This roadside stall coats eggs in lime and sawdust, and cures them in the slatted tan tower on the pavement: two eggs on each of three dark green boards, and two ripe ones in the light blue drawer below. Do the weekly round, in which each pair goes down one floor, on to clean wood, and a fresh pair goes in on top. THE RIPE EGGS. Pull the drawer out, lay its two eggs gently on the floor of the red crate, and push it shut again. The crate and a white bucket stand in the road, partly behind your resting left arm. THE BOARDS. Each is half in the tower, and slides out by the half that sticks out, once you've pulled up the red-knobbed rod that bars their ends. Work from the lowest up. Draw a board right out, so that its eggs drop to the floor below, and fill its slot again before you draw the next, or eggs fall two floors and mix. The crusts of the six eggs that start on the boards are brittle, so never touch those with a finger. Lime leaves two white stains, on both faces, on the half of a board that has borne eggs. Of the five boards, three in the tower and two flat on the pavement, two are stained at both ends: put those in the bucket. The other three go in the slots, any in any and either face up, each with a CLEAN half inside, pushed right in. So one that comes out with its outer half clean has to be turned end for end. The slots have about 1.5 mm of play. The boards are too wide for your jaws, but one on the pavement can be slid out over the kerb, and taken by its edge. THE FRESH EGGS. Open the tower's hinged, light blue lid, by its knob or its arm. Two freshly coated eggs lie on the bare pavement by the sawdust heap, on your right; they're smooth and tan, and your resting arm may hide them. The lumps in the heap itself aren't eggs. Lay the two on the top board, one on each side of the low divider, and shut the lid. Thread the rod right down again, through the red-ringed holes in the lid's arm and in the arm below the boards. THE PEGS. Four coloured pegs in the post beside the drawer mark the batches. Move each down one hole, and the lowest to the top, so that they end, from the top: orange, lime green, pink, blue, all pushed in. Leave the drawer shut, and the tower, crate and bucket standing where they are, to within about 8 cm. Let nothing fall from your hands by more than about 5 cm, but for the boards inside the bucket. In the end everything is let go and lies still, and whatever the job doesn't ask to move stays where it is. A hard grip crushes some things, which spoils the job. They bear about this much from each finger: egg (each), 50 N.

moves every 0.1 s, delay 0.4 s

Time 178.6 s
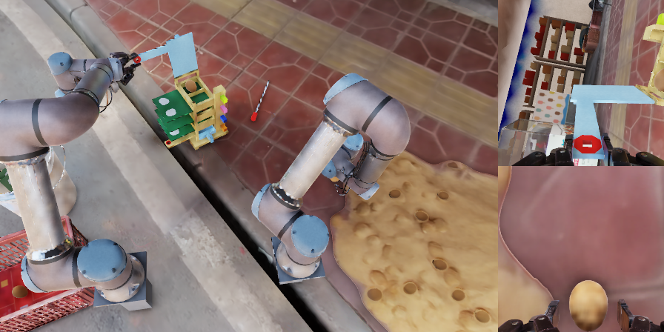C559 R621840449509599510425500566066 L406745520567504574510598486034

R500508501
R500505501
R500502501500500500460
R499500501500500500460
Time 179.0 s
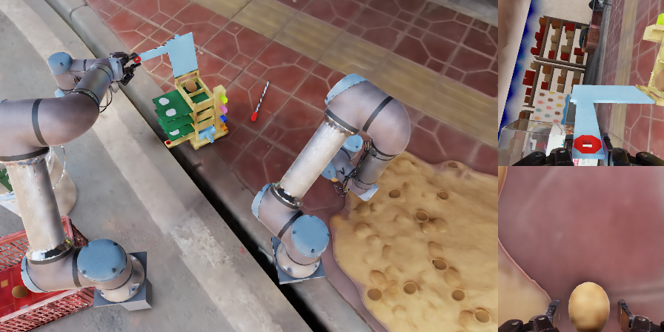C559 R621843449509599510425500566066 L406745520567504574510598486034

R499499501500500500460
hold
R499499500500500500460
R500499500500500500460
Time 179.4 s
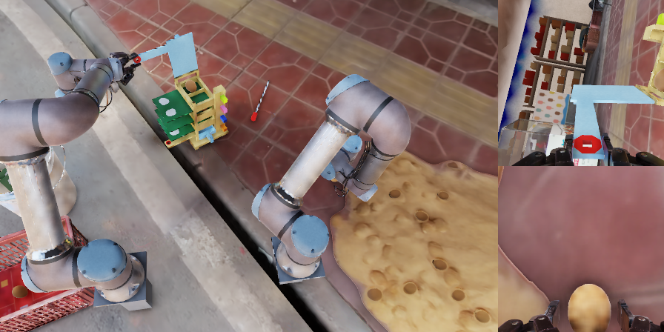C559 R621844450509599510425500566066 L406745520567504574510598486034

R500499500500499500460
R500499500500499500460
hold
hold
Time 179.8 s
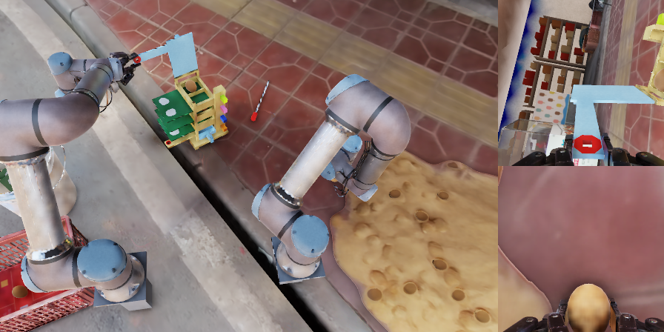C559 R621844450509599510425500566046 L406745520567504574510598486034

hold
hold
R500487500
R500473501
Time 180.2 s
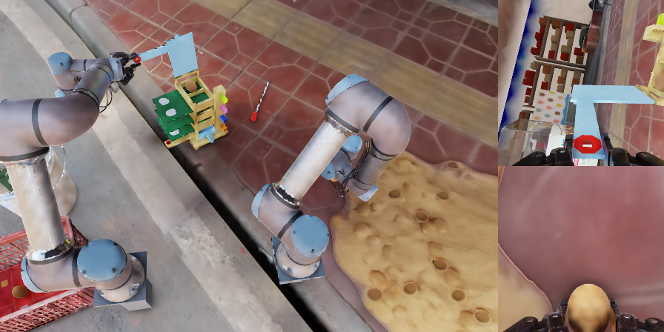C559 R621844450509599510424501565046 L406745520567504574510598486034

R500450501
R500432501
R496434503500499501490
R492441504
R471454516498492502490
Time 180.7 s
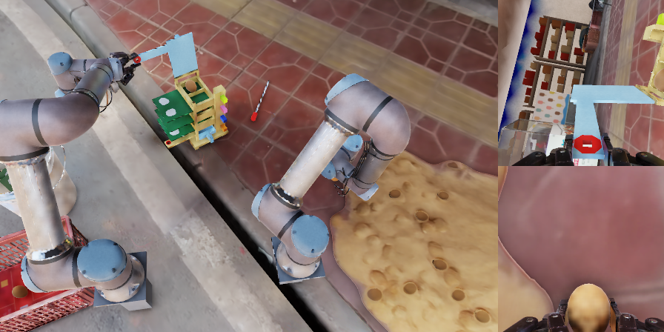C559 R621841450509599510424501565046 L406745520567504574510598486034

R451464527496486503490
R432468539495479503490
R418469546495475503490
R410468549495473503490
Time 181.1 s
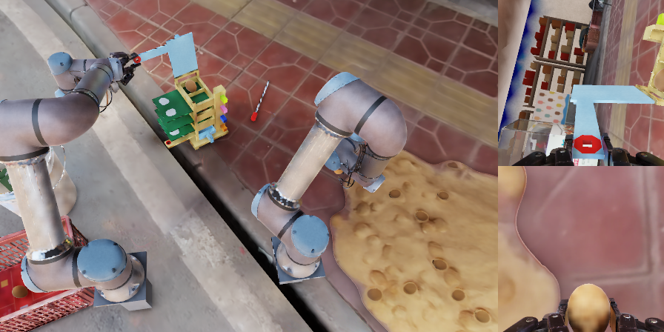C559 R620826450509599510424500565046 L406745520567504574510598486034

R405466550495472503490
R403463549496472503490
R402461549496472502490
R401459547497473502490
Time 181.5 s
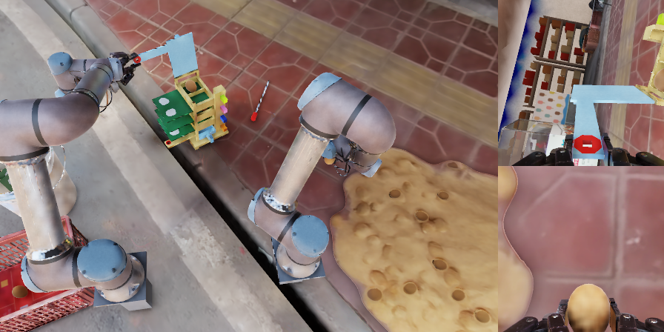C559 R606818459505600508415500552046 L406745520567504574510598486034

R401458546498473501490
R401456544498474501490
R400455542499474501490
R400453540500475501490
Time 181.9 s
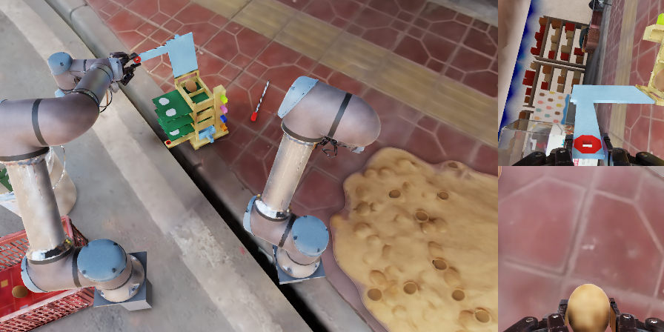C559 R583809471501600505405499531046 L406745520567504574510598486034

R399453538500476501490
R399452536501476501490
R398453535501477501490
R398454533501477501490
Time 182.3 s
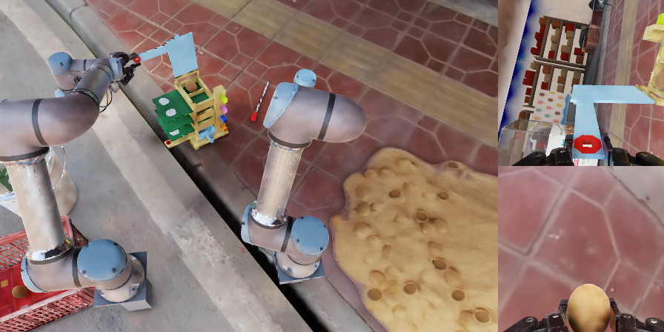C559 R560799482499600503400499510046 L406745520567504574510598486034

R397454532502478500490
R396456530502478500490
R395457529502479500490
R394459528503479500490
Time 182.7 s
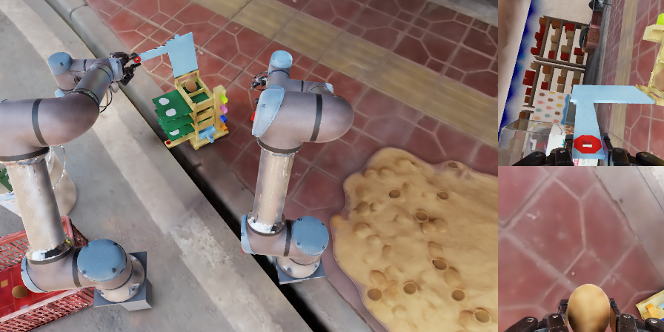C559 R536788491498600503401498489046 L406745520567504574510598486034

R393461527503479500490
R392465526504480500490
R392469526504480500490
R403476523504483500490
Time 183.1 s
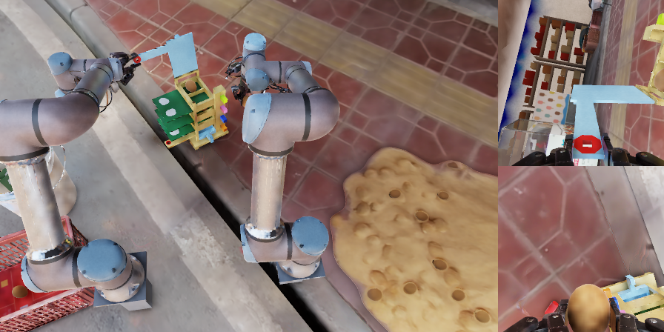C559 R511777499497600504404498471046 L406745520567504574510598486034

R414482520503485500490
R434501520502489500490
R452519521501493500490
R467536521501496500490
